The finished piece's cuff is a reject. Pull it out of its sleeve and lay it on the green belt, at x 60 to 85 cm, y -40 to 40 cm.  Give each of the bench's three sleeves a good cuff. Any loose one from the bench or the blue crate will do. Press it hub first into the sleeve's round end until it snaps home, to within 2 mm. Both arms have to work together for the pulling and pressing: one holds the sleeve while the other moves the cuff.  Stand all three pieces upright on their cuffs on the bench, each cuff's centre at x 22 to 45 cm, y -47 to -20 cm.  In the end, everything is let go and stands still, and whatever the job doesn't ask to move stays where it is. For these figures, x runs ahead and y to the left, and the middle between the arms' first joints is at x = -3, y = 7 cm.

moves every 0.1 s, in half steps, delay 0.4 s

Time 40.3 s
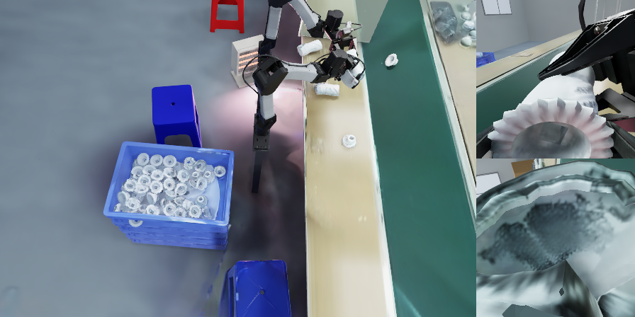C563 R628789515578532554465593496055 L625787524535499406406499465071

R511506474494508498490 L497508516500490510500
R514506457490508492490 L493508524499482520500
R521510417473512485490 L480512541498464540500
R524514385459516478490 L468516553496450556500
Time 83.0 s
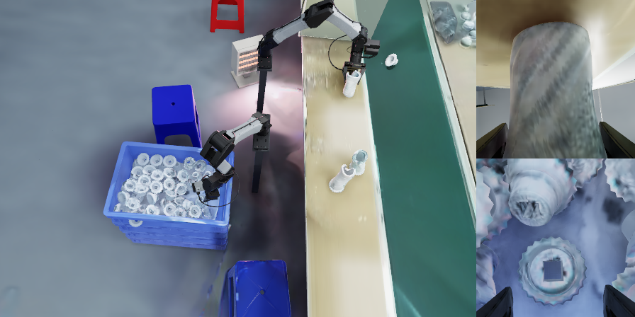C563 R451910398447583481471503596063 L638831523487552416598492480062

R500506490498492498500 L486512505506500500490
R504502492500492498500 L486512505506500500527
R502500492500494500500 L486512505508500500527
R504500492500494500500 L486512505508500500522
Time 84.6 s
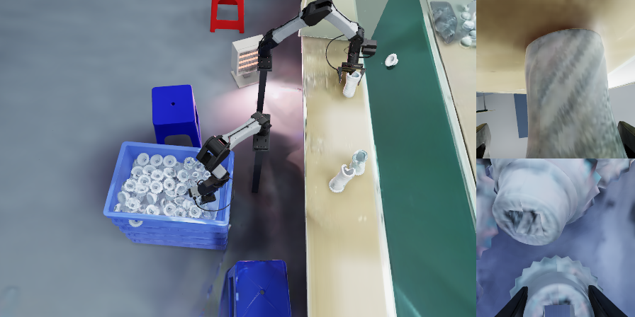C563 R447918395449583478467505594041 L636833523488554417597490480087

hold
R506478504 L503490514
R512458506 L503480530
R524406507 L508456560497504486500
R528354503496502502490 L517432587493506470500
R525314481486500507490 L515420585488510440500
R529302467480498507490 L509414570483516415500
R545310462476496503490 L484424541482522403500
R556318458472494497490 L467444523484526401500
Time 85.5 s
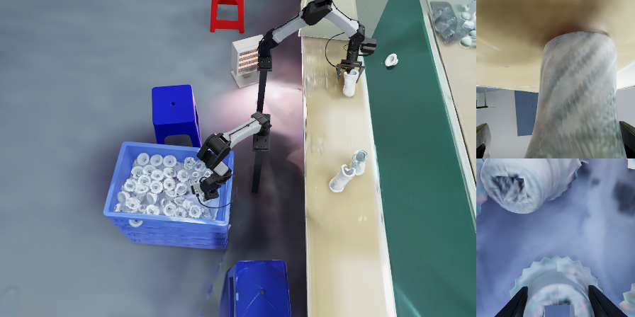C563 R452913401453586481467503594041 L634831528486554417598495480087

R568326451468492493490 L461458516488526402500
R572326445462490491490 L459462516490524404500
R586334445462486489490 L459460518492524402500
R600344448463484485490 L459460518494522402500
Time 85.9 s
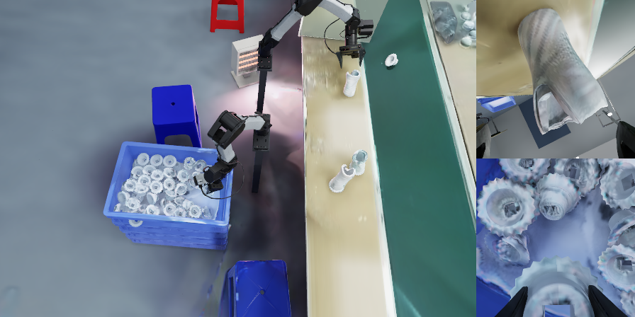C563 R458887399453585476465507593041 L636819539502552414589459478087

R618358451463478481490 L459462518498522402500
R628366455465474479490 L457464516502522404500
R643380463467470477490 L457466516504520402505
R651388464469466475490 L459468516508520400505
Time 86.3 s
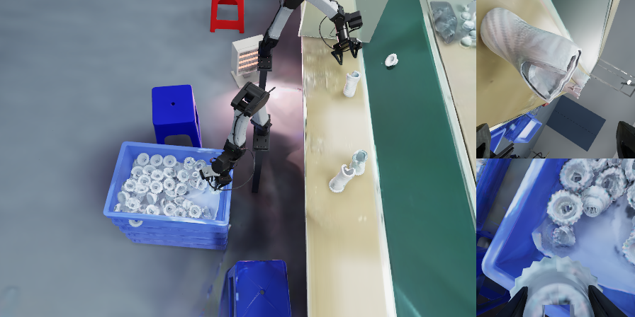C563 R469860392459583462459521589041 L631813542519542411550418472087

R655390466471462473490 L457470518510518404500
R655390468473460471490 L459472518512518403500
R659384472473458471490 L459472518516516401500
R661384482475458469490 L459474516518514401500
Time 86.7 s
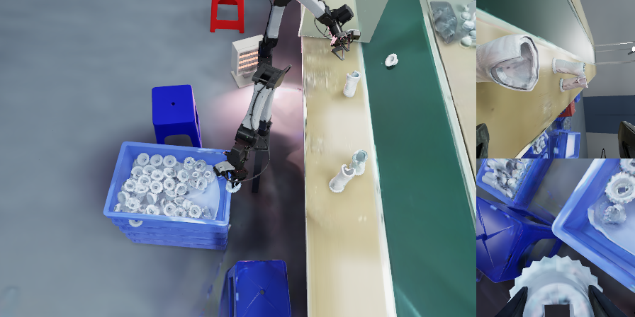C563 R493838385477579443447539576041 L626804545532526409488406469091

R666392502481456465490 L459474516520512401500
R667398518483454463490 L461476516520510403500
R666406540487452462490 L468480505521508411500
R666412556491450462490 L474486495521506421500
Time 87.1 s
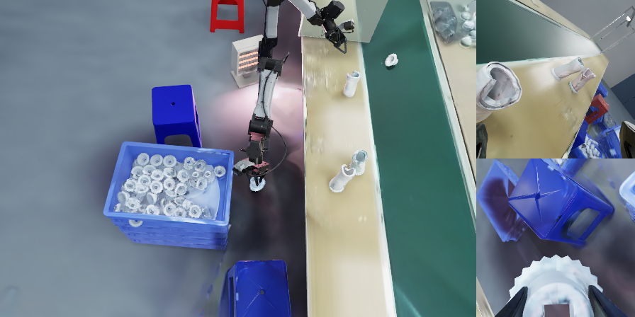C563 R518824382503574433437553557041 L621798547536512408439429466092

R661422576495448462490 L485496485516504443500
R658428590499446462490 L495500478512502459500
R648438606505442464490 L499508484507502480500
R644442615507440466490 L504512492506500490500
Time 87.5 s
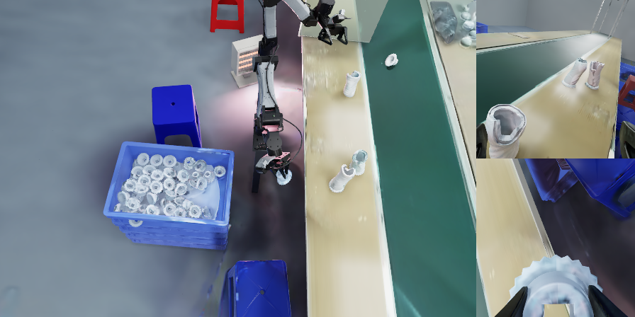C563 R546812385533568434434566535041 L616791549536502407410475465092

R637446623511438468490 L506512498504498494500
R633446629513438467490 L506512498
R623446635515438467490 L506512498
R618452644519436471490 L506512498
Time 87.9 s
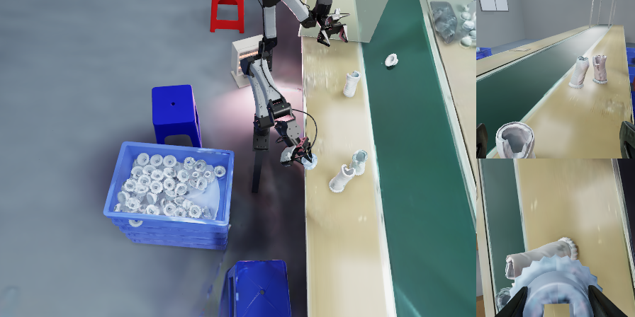C563 R569805397560561448437576517041 L614789547534499406406496467092

R604458654523436477490 L506512498
R594460661525436479490 L504512500
R580458667525436481490 L504512500
R570460669527436485490 L502510500
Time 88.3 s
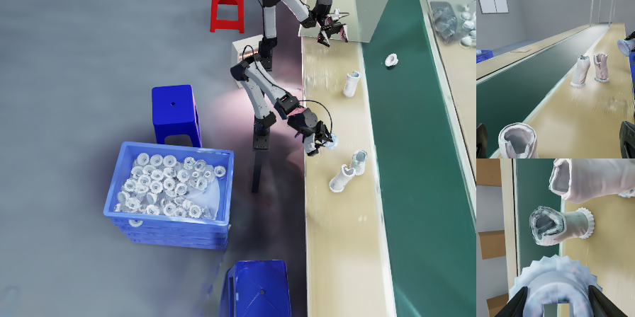C563 R591800417582553477446584499041 L614789547534499406406499466092

R557464676528436489490 L500508500
R549466678528436491490
R539468681528438495490
R533468681528438497490
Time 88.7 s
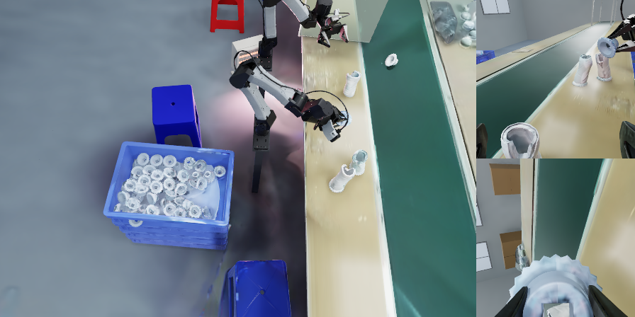C563 R610797446588544520457590490041 L615789547534500406406500466092

R527468681528440499490
R525468681528440501490
R515470680526440505490
R509470680524442507490
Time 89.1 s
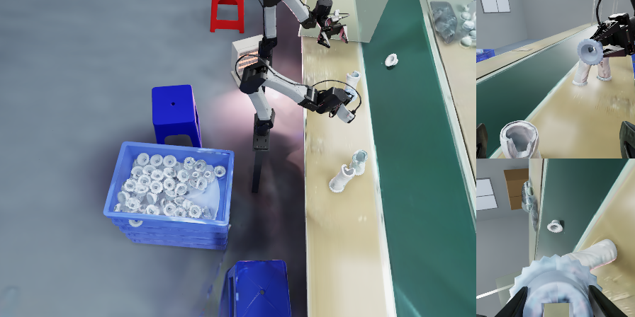C563 R620795475576536555465593487041 L615790547535500406406499465092

R489470675522444509490
R472470669520446509490
R465472631518456507490
R466474595514466505490
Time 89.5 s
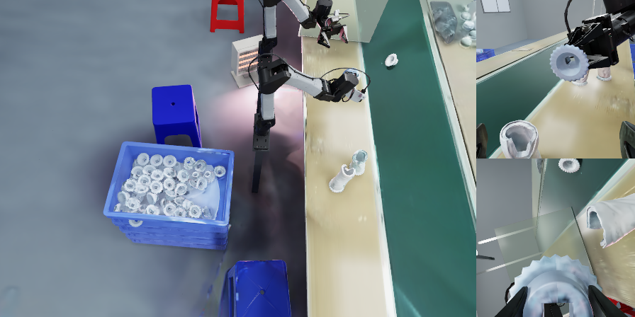C563 R626794505553528580468594488041 L615790547535500406406499465092

R476476551508480506490
R485474527506490502490
R490474512504494500490
R492478508
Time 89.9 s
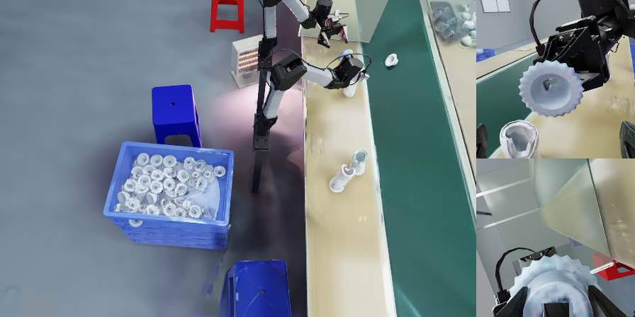C563 R623793531528522593468594488041 L615790547535500406406499465092

R492478510
R492480508
R494484508
R494488504
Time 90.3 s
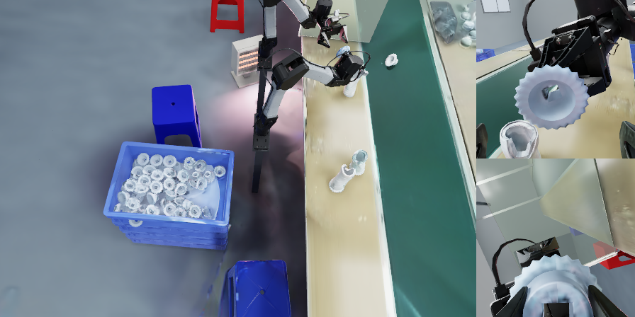C563 R622793534523521595467593488041 L615790547535500406406499465092

R496490502
R498492500
R498492500
R498492500
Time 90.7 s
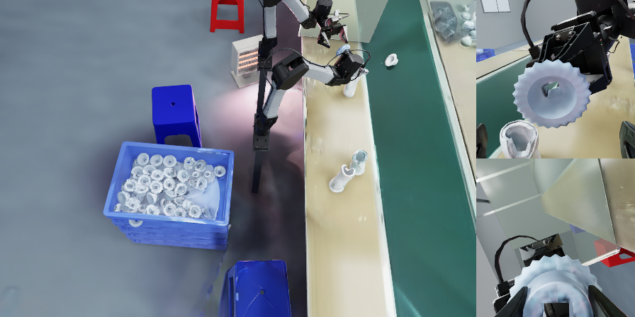C563 R621791535522520596467594488041 L615790547535500406406499465092

R498494500
R498494500
R500494498
R500494498
R500494498
R500494498
R500494498
R500496498
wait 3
